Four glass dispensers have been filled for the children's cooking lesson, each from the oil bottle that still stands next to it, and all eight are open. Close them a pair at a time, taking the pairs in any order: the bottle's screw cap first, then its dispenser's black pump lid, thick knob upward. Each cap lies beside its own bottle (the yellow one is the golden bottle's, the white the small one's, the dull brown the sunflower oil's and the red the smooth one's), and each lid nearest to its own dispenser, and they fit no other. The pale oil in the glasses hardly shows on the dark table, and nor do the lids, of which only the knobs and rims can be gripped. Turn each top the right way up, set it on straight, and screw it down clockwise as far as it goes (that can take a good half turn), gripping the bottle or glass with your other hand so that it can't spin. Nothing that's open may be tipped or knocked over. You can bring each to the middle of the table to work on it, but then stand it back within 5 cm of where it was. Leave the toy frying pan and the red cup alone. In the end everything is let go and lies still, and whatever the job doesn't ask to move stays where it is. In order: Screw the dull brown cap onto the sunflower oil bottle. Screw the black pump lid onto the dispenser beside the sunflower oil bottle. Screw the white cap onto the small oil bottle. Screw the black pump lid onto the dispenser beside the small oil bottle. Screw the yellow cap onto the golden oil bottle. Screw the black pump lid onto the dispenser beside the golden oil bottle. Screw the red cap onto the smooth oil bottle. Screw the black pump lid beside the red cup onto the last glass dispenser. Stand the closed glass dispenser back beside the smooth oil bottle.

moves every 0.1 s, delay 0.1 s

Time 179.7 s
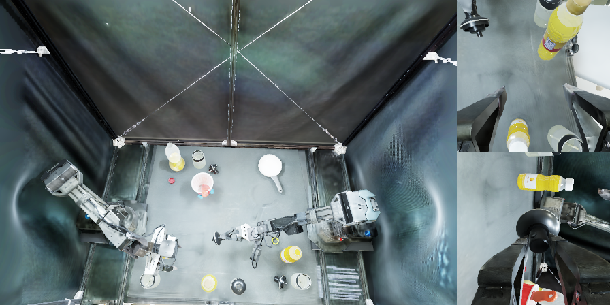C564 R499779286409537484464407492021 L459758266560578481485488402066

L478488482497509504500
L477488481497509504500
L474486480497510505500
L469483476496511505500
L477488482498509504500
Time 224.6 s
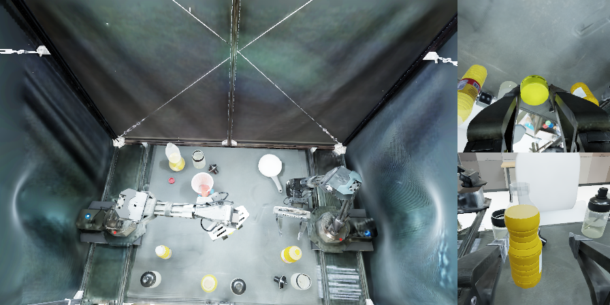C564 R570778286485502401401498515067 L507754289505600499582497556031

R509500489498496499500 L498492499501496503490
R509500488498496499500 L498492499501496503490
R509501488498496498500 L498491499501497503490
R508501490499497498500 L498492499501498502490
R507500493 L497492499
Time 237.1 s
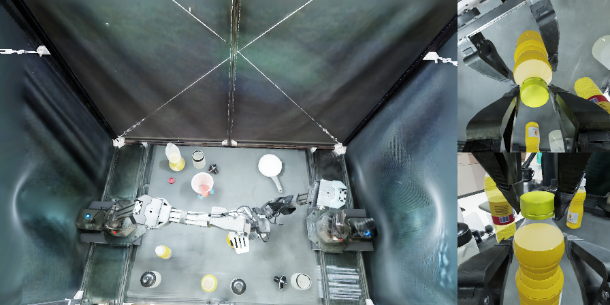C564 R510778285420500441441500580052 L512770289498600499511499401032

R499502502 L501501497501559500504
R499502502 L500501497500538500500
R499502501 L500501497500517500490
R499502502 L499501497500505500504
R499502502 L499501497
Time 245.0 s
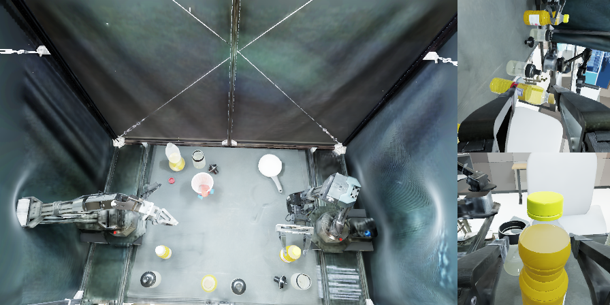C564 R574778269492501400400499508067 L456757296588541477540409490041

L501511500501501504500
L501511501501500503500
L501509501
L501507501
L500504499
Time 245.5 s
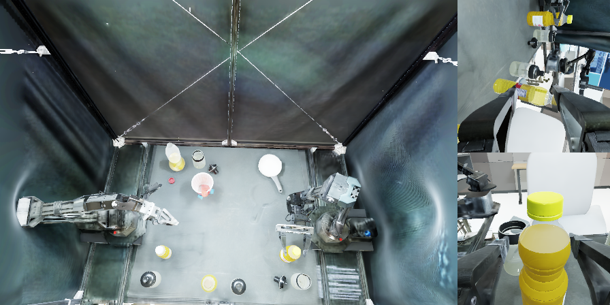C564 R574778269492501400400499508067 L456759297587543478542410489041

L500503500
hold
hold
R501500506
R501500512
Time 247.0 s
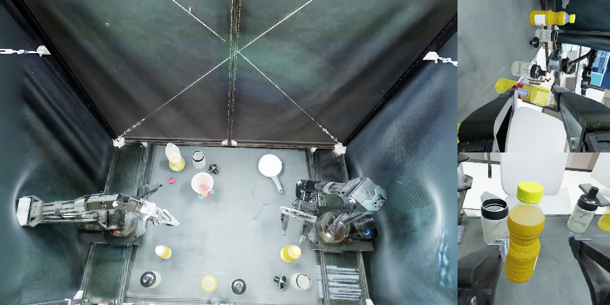C564 R571775284471519406405480525067 L456760297587544477543410489041

R489494506515513510500
R488494506514513510500
R488494506514513511500
R488493507514513511500
R487492508514513511500
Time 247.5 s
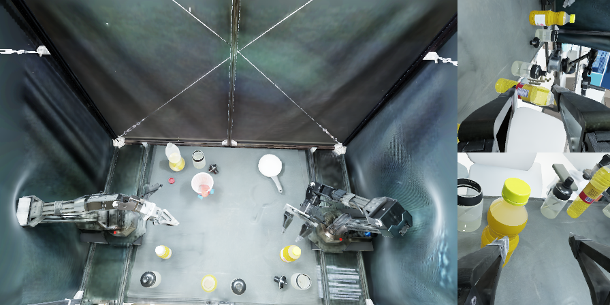C564 R568773286450533420416458535067 L456760297587544477543410489041

R486491508513513511500
R485490508512513511500
R483488509510514512500
R482486509509515512500
R479482508507515512500
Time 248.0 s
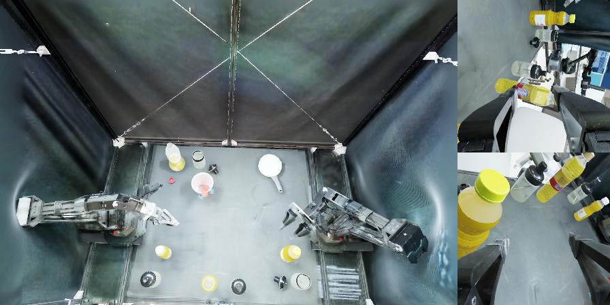C564 R562769289430537439433436538067 L456760297587544477543410489041

R477479507505516513500
R473475507500517512500
R471472506495518511500
R469470503489517508500
R469470501486516506500
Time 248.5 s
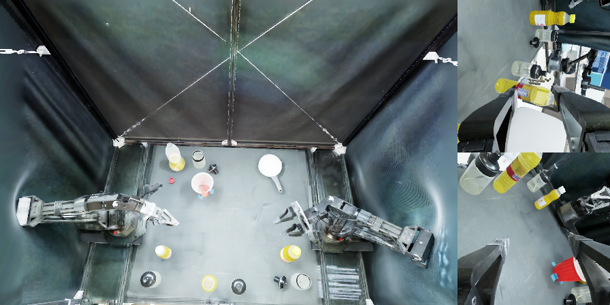C564 R551759291410524463459425551067 L456760297587544477543410489041

R471471499483515502500
R472470497482514500500
R475471493481513497500
R477474490480512494500
R480477487480510492500
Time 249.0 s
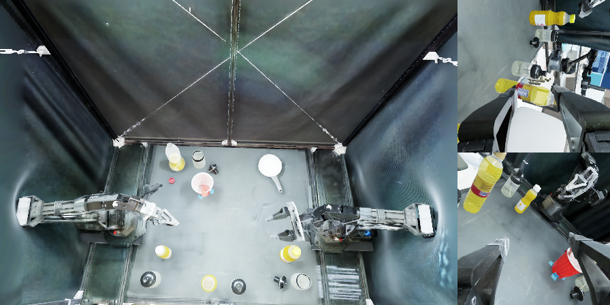C564 R542750290405518476470438573067 L456760297587544477543410489041

R482480485481509490500
R483481484482509489500
R485483481483508488500
R487484480484507487500
R488485478485506486500
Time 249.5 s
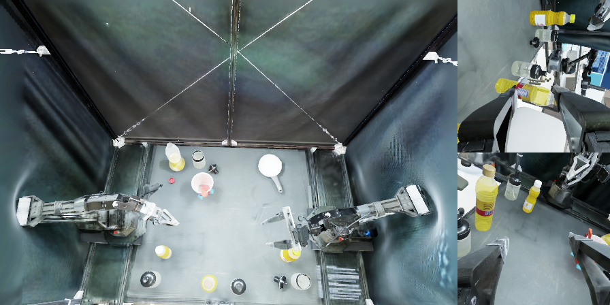C564 R537744284405528483474465590067 L456760297587544477543410489041

R490486477485506485500
R492487476485506484500
R493487474486505484500
R493487473487505483500
R494488472488504483500
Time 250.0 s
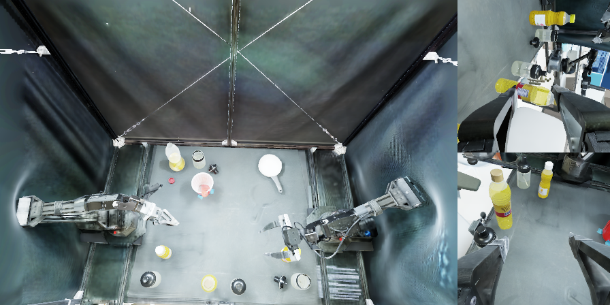C564 R534742276413547485478491597067 L456760297587544477543410489041

R496488472488504483500
R497488471489504482500
R498488470489504482500
R499489469490503482500
R499490468490502482500
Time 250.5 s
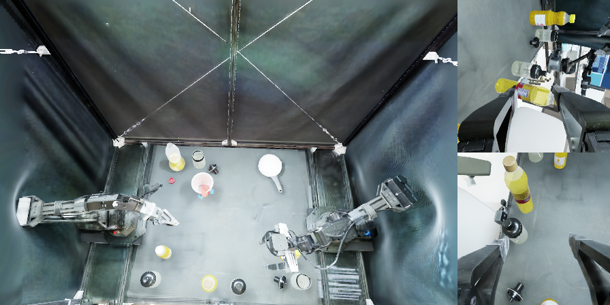C564 R533741266428568482487512598067 L456760297587544477543410489041

R500490468491501482500
R501490467491501482500
R501490471492500485500
R501490474494499488500
R505501481497501488500
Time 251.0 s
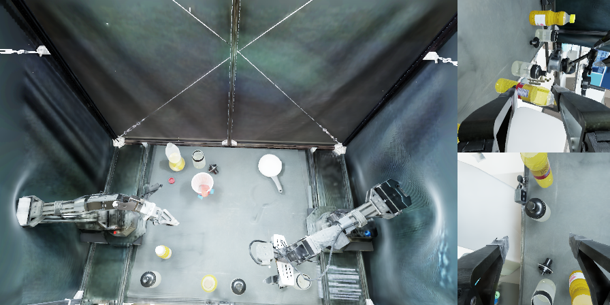C564 R534741255449582475496526596067 L456760297587544477543410489041

R510513487500503487500
R514523490503503485500
R515528490504504484500
R511519491503502489500
R511519492503502489500
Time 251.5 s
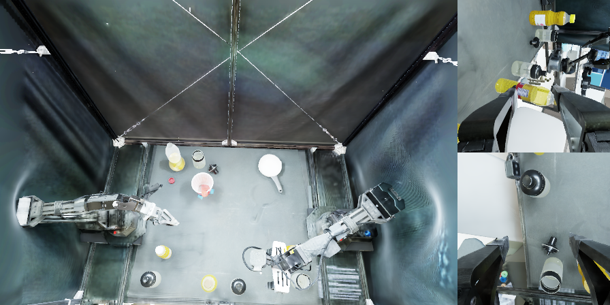C564 R538751251467592480508524597067 L456760297587544477543410489041

R514526493504504486500
R511520493503502489500
R513523493503502487500
R515528493504503485500
R512522494503503488500
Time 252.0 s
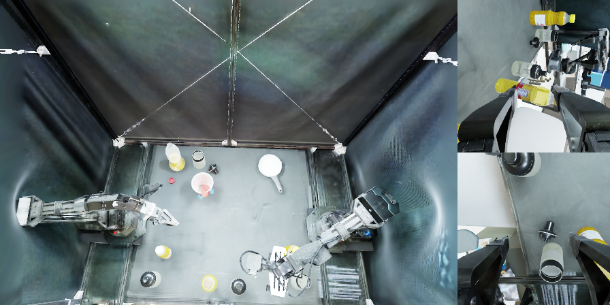C564 R544764250487598487519515597067 L456760297587544477543410489041

R513523493503503488500
R515527493504503485500
R513521493503502488500
R513522493503502488500
R516527492504503485500
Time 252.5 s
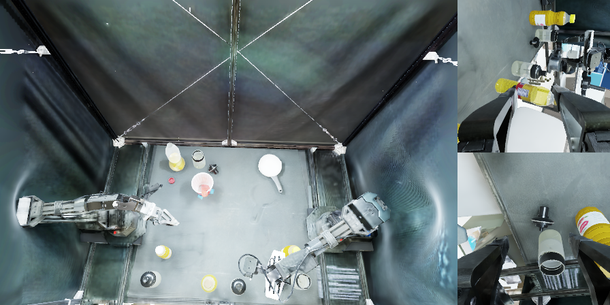C564 R549774249504600492527507596067 L456760297587544477543410489041

R512521494503503488500
R513522493503503488500
R515526493504504485500
R513521494503502488500
R512519495503502490500
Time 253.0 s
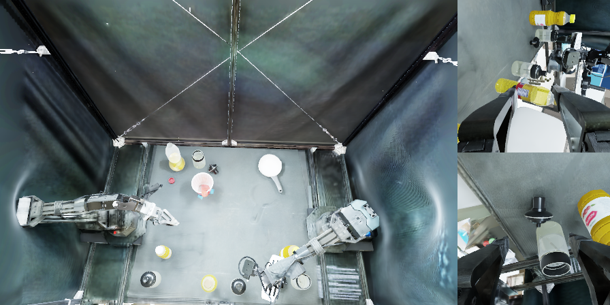C564 R554787248524597496534495594067 L456760297587544477543410489041

R511518494502502491500
R512519494502502491500
R510515495502501492500
R508511495501500495500
R507509496
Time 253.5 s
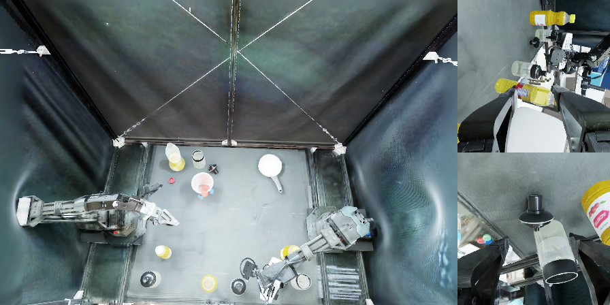C564 R559796247538593498536487592067 L456760297587544477543410489041

R506507496
R505506496
R505505495
R505505495
R505505495
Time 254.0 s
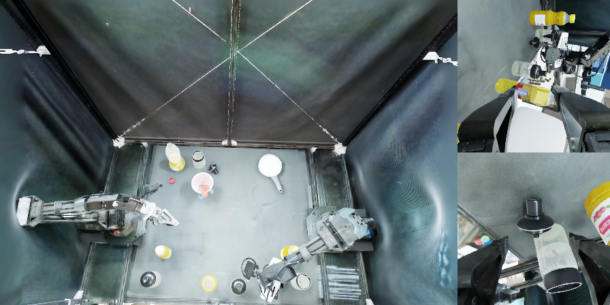C564 R560800248538592498537487592067 L456760297587544477543410489041

R504502496
R503500496
R502498496
R502497496
R502497496
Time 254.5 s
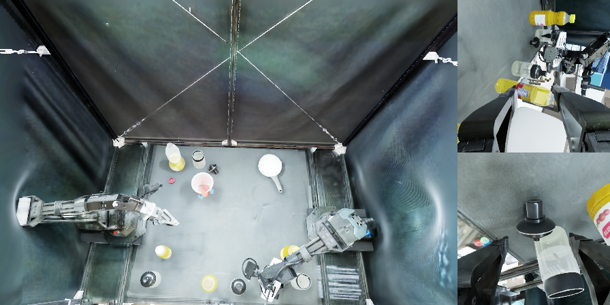C564 R561802247538592498537487592067 L456760297587544477543410489041

R502497496
R501497496
R499497497
R499498498
R498498498
R498498499
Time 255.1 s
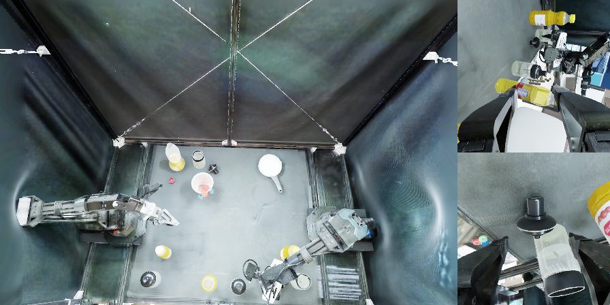C564 R562801247539592499536486592067 L456760297587544477543410489041

R498499499
hold
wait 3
R502507501
R503513501
R504515502
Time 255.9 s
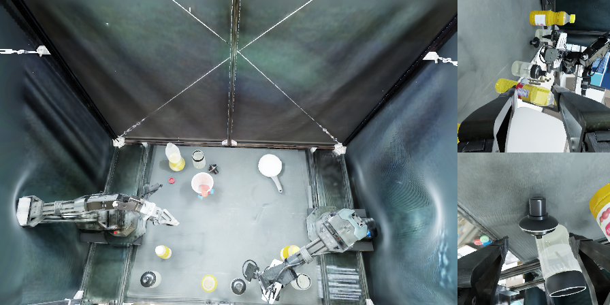C564 R561802246538593498536487593067 L456760297587544477543410489041

R507515503
R508514503
R507513502
R507510502
R507510502
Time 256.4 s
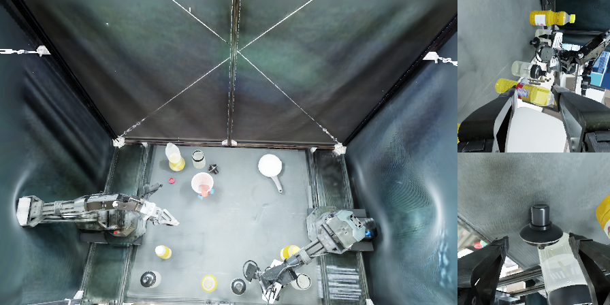C564 R562806246537593498536488593067 L456760297587544477543410489041

R507510503
R507510503
R507509503
R506508503
R505506502
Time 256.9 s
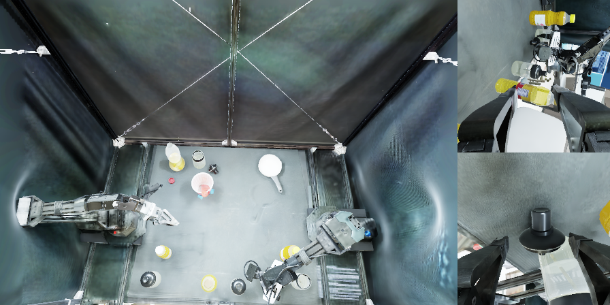C564 R563809246537593498536488593067 L456760297587544477543410489041

R505505503
R505504503
R505503503
R505503503
R504502502
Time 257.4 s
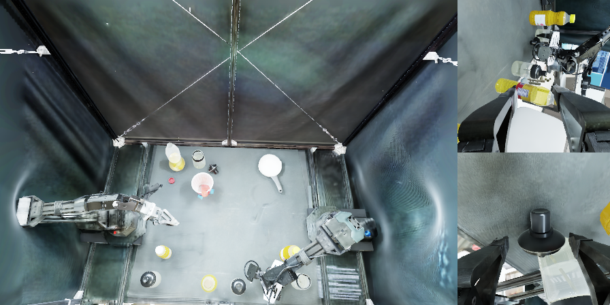C564 R564809246537593498536487593067 L456760297587544477543410489041

R502502501
hold
hold
hold
hold
R500500500500500500467
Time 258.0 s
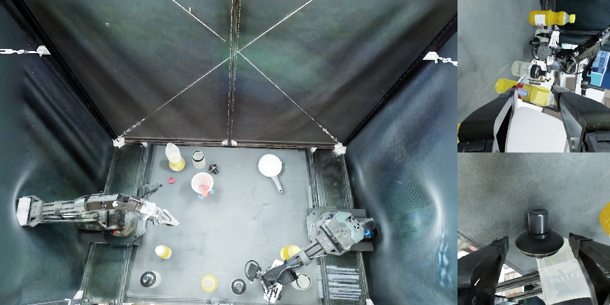C564 R564810246538592499536487593067 L456760297587544477543410489041

R500500500501501500467
R500500500500501500479
R500499500500500500480
R500500500500500500480
L506487497
L513473495
L514472493
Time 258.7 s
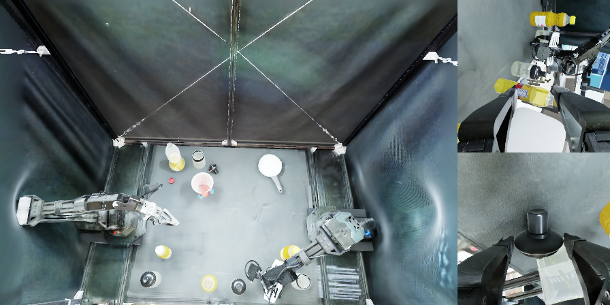C564 R564810246538592499536487593055 L457758296587545478544411490041

L516470494
L518465494501501500500
L519462493
R494484501 L518464493
R489469503501500502490 L517466493
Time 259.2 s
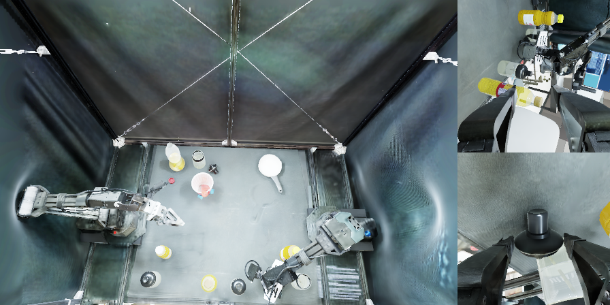C564 R565810247539592499535486593055 L465744294586546477545411490041

R475468510501499508490 L512483495502499499500
R464473516501499514490 L509499496503498498500
R461480518501499515490 L507507497503498497500
R459482520502499515490 L507515498504498498500
R457483520502498516490 L507521499504497498500
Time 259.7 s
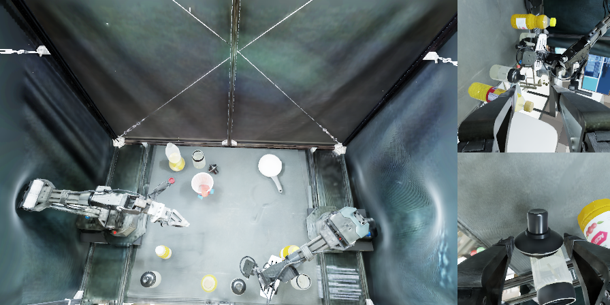C564 R556801252529596503534487593055 L469742293587545481544411489041

R459483519501498516490 L506522498504498497500
R458483519501498517490 L506522497504500497500
R457483521501498517490 L506523497503500497500
R459482520501498517490 L506522498502500497500
R459482521502498517490 L506522497502501497500
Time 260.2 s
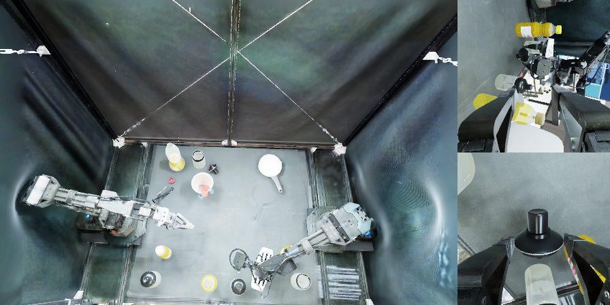C564 R541798260509599508533490594055 L472752293589543486542410487041

R457480521502498518490 L506523497502502498500
R458480520502498517490 L506522497
R458480521502498517490 L506522497499502500500
R456480522502497517490 L507523498497503501500
R458480521502498517490 L506522498498501501500
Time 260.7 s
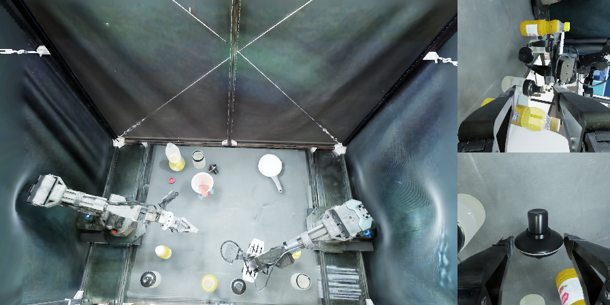C564 R527794268488599511530492595055 L475762291589542485540410485041

R471483514501499512490 L504513500
R483485507500500508490 L501505502498502500500
R476483510500499510490 L503508501497503502500
R465480517501498514490 L507515501496505503500
R461480521502498516490 L508519500498506504500
